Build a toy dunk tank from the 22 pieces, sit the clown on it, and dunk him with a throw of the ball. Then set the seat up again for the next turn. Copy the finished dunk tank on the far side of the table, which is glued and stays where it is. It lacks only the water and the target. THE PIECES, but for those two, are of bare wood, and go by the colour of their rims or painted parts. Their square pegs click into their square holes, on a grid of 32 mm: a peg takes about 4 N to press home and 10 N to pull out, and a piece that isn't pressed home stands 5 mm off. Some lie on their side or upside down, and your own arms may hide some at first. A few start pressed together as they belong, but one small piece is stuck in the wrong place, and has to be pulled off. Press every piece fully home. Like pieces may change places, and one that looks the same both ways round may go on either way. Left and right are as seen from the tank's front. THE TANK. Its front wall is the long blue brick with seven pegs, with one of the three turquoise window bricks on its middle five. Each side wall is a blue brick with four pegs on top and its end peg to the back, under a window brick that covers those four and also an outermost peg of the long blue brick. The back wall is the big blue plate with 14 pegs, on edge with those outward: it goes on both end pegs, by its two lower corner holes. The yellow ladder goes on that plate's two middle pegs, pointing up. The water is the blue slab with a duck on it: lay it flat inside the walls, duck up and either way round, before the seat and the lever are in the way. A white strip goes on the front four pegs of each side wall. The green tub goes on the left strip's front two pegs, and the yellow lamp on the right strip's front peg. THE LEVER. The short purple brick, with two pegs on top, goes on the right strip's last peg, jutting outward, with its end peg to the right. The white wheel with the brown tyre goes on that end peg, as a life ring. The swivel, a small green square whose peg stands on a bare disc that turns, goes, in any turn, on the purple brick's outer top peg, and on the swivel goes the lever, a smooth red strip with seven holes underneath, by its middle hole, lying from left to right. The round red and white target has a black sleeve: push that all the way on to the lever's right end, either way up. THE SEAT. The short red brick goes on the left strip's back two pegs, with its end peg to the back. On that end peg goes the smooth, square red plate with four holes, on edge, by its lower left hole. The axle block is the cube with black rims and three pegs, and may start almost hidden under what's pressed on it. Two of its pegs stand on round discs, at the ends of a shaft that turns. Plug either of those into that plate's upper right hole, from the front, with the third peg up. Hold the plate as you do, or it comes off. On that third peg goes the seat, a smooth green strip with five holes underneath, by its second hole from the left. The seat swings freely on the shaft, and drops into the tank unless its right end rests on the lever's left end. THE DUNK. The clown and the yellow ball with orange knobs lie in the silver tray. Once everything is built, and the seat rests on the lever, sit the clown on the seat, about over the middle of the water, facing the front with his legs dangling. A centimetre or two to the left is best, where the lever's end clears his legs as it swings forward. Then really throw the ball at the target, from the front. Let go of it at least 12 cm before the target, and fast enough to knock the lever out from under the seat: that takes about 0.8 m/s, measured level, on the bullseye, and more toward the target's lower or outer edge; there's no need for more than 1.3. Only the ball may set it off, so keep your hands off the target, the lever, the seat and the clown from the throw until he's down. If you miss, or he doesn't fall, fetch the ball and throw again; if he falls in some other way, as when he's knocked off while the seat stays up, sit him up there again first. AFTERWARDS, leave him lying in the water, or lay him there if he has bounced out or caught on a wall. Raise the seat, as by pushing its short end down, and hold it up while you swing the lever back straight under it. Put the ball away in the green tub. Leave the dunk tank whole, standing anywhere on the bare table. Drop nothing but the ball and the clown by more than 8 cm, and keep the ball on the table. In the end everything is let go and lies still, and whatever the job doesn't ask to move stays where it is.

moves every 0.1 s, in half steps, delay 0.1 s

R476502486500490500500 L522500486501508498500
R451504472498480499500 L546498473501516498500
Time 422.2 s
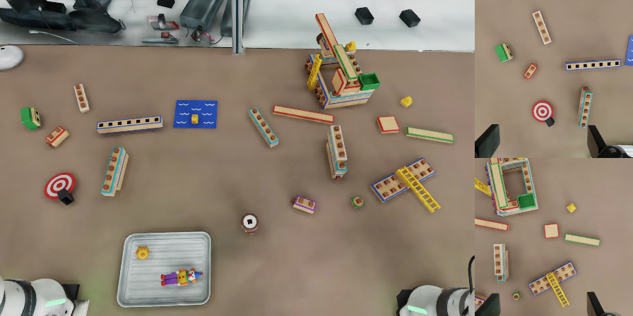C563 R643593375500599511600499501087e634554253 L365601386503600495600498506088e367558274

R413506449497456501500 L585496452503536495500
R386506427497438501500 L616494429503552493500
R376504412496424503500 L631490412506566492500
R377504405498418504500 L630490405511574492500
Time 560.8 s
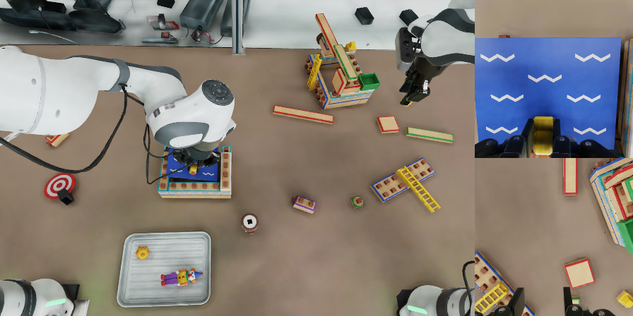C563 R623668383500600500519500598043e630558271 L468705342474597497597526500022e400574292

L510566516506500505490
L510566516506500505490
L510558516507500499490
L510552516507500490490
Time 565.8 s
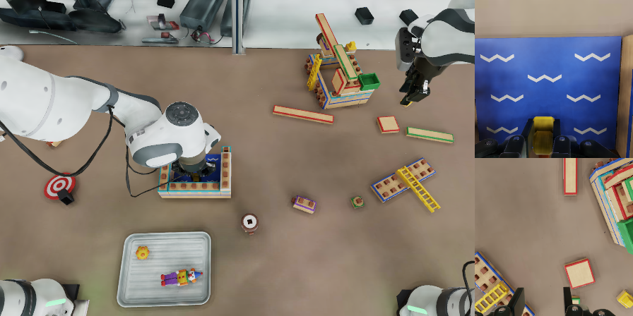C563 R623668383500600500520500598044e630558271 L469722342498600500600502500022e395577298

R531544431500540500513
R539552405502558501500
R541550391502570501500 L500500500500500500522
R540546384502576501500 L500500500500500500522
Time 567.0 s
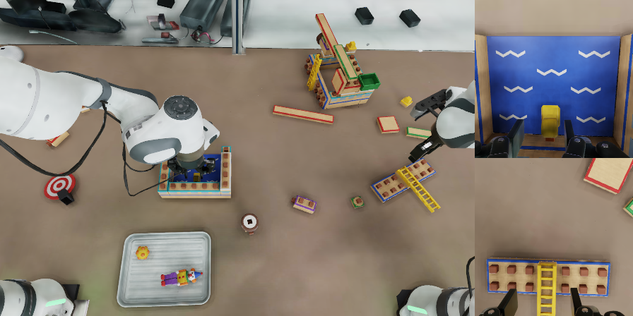C563 R639695348500600499587500550057e634554256 L467714342496600500600504502044e392573294

R498524490502508501500 L390400585502472496500
R498514499502506501500 L375426589501468494500
R499508502 L374442590499464493500
R499506502 L379448590500460491500
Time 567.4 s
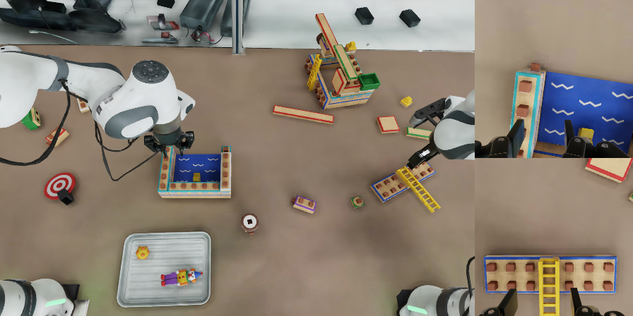C563 R639698345500600500588500548057e634554257 L451700354495600500598505518044e384565287

R497506501 L382448594502458492500
R497506501 L383444595502458492500
R497504501 L387440597502456492500
R497504501 L390438600502454492500
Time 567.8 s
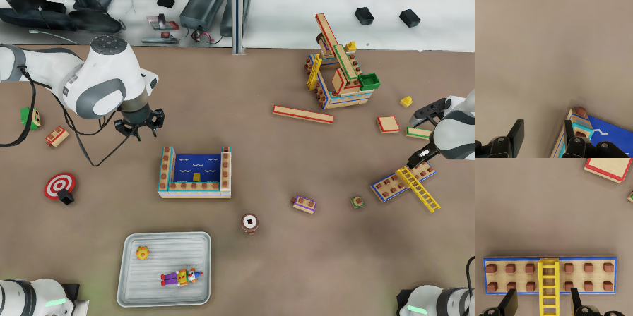C563 R639698345500600501588500547057e634554257 L429696367495600500592504539044e378564286

R497504501 L392436605503452493500
R497504501 L394438609503450493500
R497504501 L396440610502448492500
L397442612503448490500
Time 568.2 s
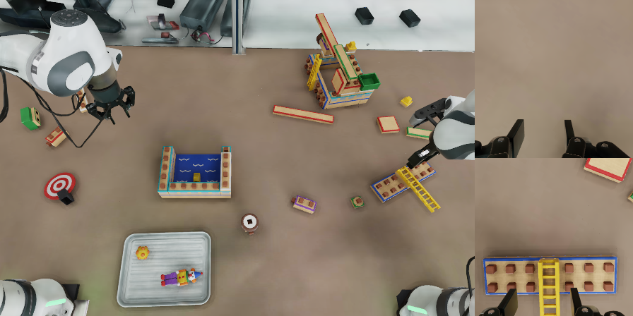C563 R639698345500600501589500546057e634554257 L408690380495600500580504560044e373563286

L397446617503448490500
L400452620503448490500
L400460625501450489500
L401464628502454487500
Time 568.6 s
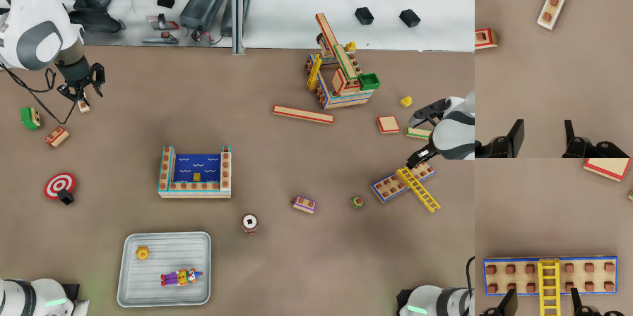C563 R639699345500600500589500546057e634554257 L388683393494600500562504578044e369564288

L399466631502456487500
L398466633502458487500
L408468627502464487500
L415468621503470488500
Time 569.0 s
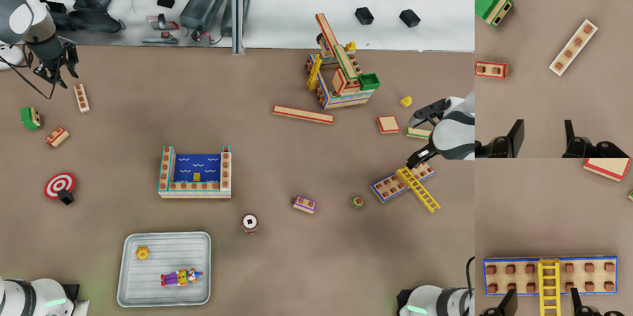C563 R639699345500600500589500546057e634554257 L368678407495600499544503590044e364569295

L435474608503476488500
L447476597503480490500
L467480582503486490500
L481482571504490491500
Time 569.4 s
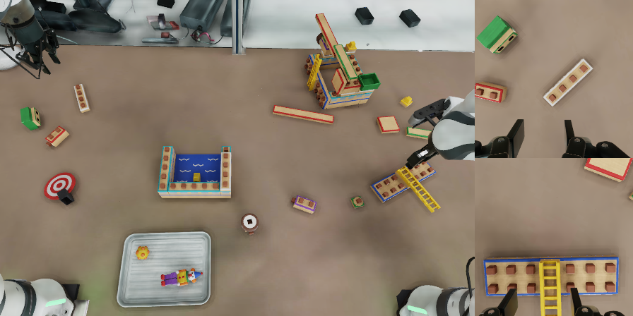C563 R638699345500600500589500546057e634554257 L355675417495600498533504594044e361576302

L497486556505494489500
L506490543504496491500
L512490535504498491500
L512490530504498491500
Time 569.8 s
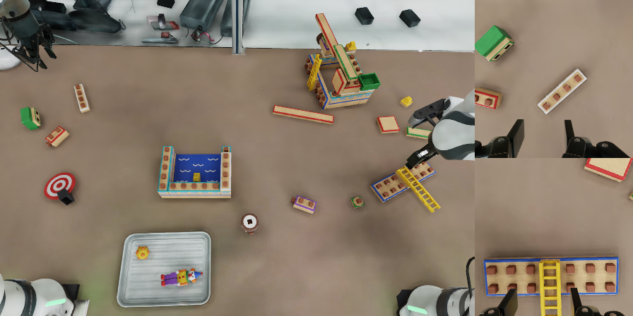C563 R638699345500600500589500546057e634554257 L352674421496600498530503595044e359580306

L512488530504498491500
L512488530504498491500
L512488530504498491500
L512490530504498491500
L512490530504498491500
L508490528503498493500
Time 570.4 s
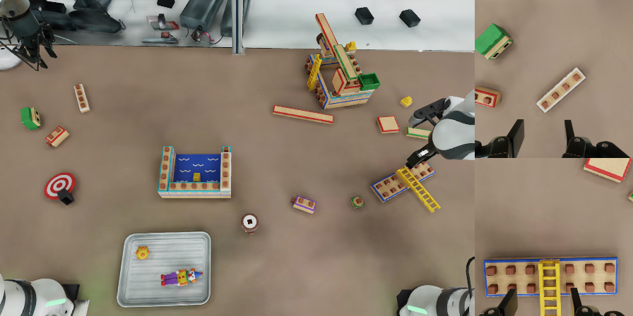C563 R639699346500600501589500546057e634554257 L352674422497600498530503595044e359580306

L508490526503500493500
L508490524504500495500
L507490523504500495500
L507488523504500495500
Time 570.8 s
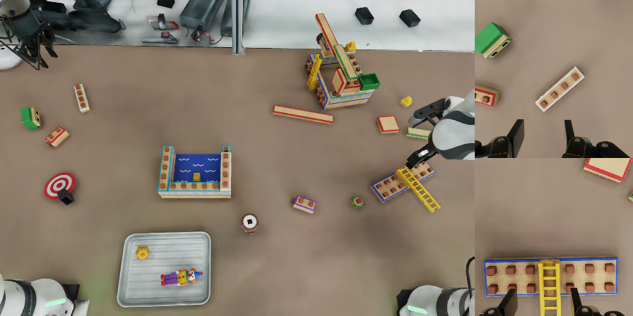C563 R639699346500600501589500546057e634554257 L353674422498600498529503596044e359581307

L507488523504500495500
L507488523504500495500
L507488523504500495500
L507488523504500495500
L506492520
L504496515
L503500508
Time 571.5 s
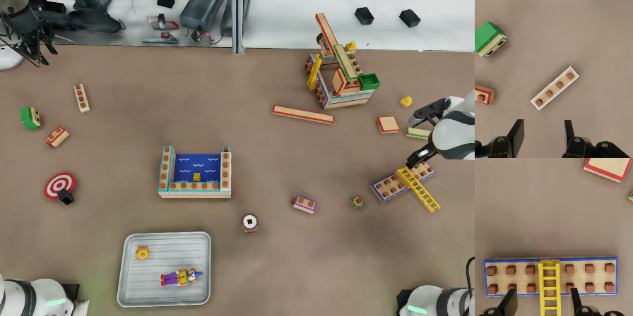C563 R639699346500600501589500546057e634554257 L353673424499600500528501596044e359581307

L503502504
hold
hold
hold
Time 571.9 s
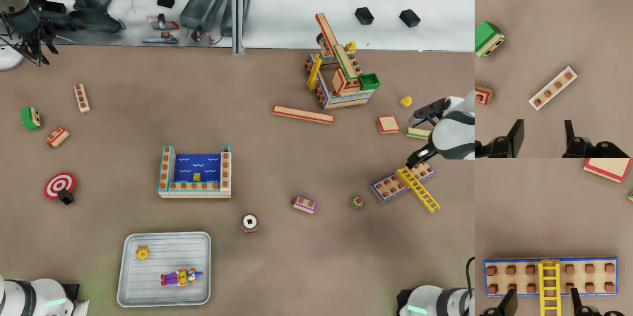C563 R639699346500600501589500546057e634554257 L353673425499600500528500596044e359582308

hold
hold
hold
hold
hold
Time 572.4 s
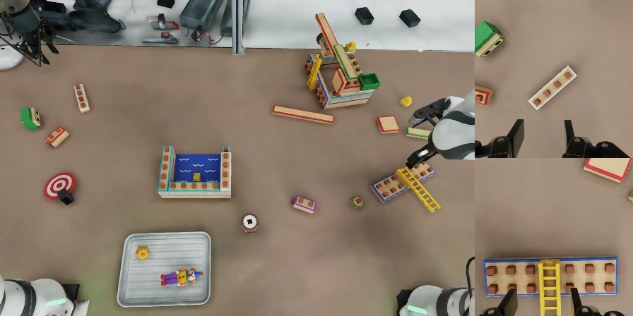C563 R639699346500600501589500546057e634554258 L353673425500600500529500596044e360582308

hold
R501520498
R502540501
R502562501
R501574503
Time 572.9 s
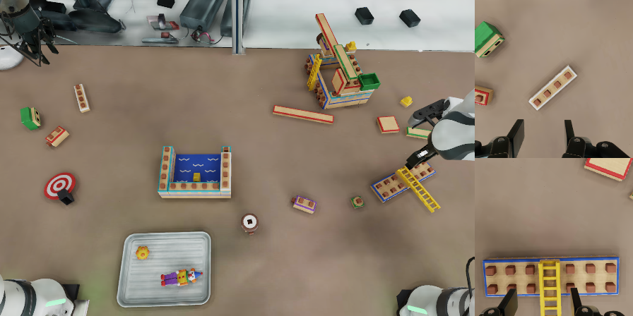C563 R639700345500600500589500546057e634555259 L353673425500600500530500596044e360582308

R502574501
R502566501
R502552501
R501540503
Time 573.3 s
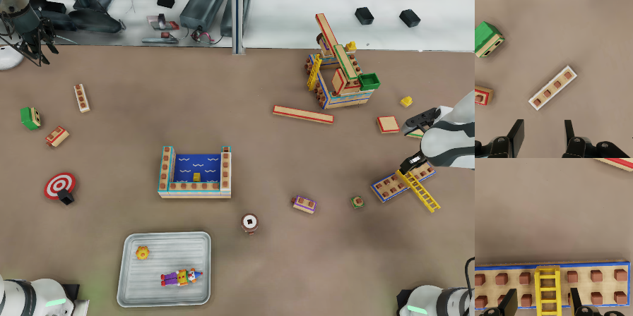C563 R639710345500600499590500544057e633557268 L353673425500600500530500596044e360582308

R500530504
R499522506
R499522506
R498522508
